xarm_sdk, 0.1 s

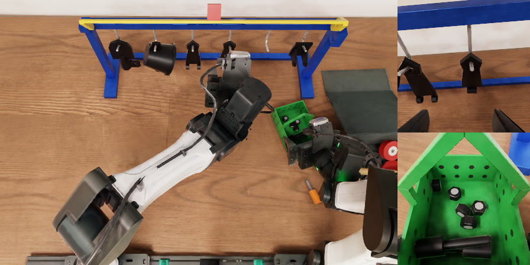R 339 -255 40, 80 24 -55, 30 -95 1, 95. L 428 -34 228, 92 0 -39, -2 -100 -6, 50. Camera 42 35 898, 34 -1 -94, 0 -100 0
right.set_servo_cartesian([339.0, -254.5, 40.3, 178.6, -56.5, 18.5])
right.set_gripper_position(843)
left.set_servo_cartesian([427.8, -34.3, 227.6, -170.6, -66.8, -10.1])
left.set_gripper_position(442)

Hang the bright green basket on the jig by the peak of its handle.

right.set_servo_cartesian([334.1, -252.9, 32.4, 179.7, -54.8, 17.6])
right.set_gripper_position(849)
left.set_servo_cartesian([417.0, -13.4, 312.5, -179.3, -66.9, -0.2])
left.set_gripper_position(448)
